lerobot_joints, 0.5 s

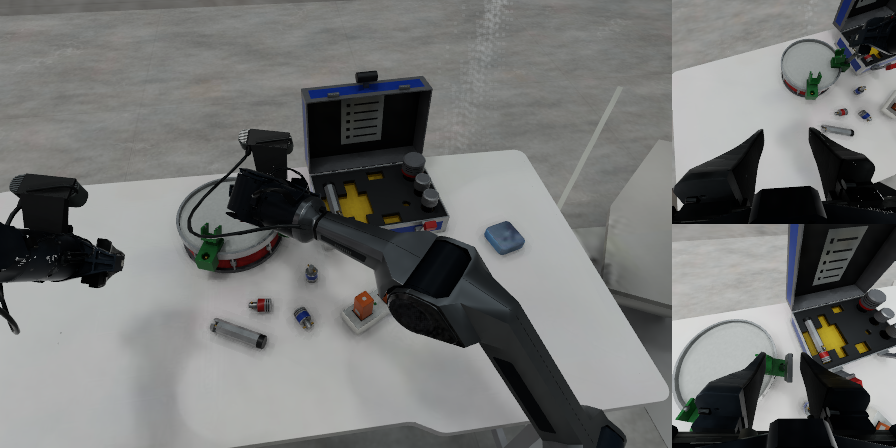R joints 50 137 -124 -45 64 77, 466 39 142, 70 -14 -71, -20 -98 -1, 42. L joints 6 67 -47 -19 41 31, 300 294 205, 57 -13 -81, -22 -98 0, 57. Camera -107 13 723, 65 -8 -76, -10 -99 2
{"right_j1.pos": 50.1, "right_j2.pos": 137.1, "right_j3.pos": -123.6, "right_j4.pos": -45.5, "right_j5.pos": 64.3, "right_j6.pos": 76.5, "right_grip.pos": 42, "left_j1.pos": 5.6, "left_j2.pos": 67.4, "left_j3.pos": -46.9, "left_j4.pos": -18.8, "left_j5.pos": 41.0, "left_j6.pos": 30.9, "left_grip.pos": 57}

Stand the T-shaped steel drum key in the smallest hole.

{"right_j1.pos": 50.4, "right_j2.pos": 138.1, "right_j3.pos": -121.6, "right_j4.pos": -46.3, "right_j5.pos": 64.2, "right_j6.pos": 80.1, "right_grip.pos": 42, "left_j1.pos": 5.6, "left_j2.pos": 67.4, "left_j3.pos": -46.9, "left_j4.pos": -18.8, "left_j5.pos": 41.0, "left_j6.pos": 30.9, "left_grip.pos": 57}
